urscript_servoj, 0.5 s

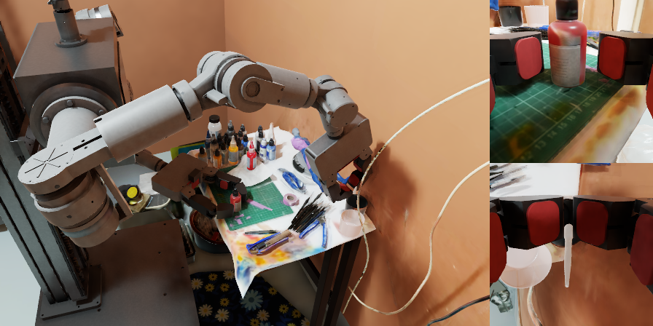R joints 13 103 80 36 22 43 -102, 699 -148 93, 42 15 -90, 88 18 44, 2. L joints 76 69 9 -77 102 51 -131, 361 -54 32, 69 -72 -9, -72 -69 -5, 31. Camera 139 -895 884, 22 75 -62, 96 -27 0
servoj([0.2348, 1.8061, 1.4046, 0.6290, 0.3836, 0.7443, -1.7818]) # right
rq_move(250) # right
servoj([1.3267, 1.2055, 0.1508, -1.3511, 1.7750, 0.8907, -2.2945]) # left
rq_move(180) # left

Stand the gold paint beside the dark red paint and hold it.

servoj([0.1843, 1.8104, 1.3805, 0.5465, 0.3751, 0.7816, -1.7530]) # right
rq_move(207) # right
servoj([1.3455, 1.1490, 0.1633, -1.3919, 1.8063, 0.9165, -2.2992]) # left
rq_move(107) # left
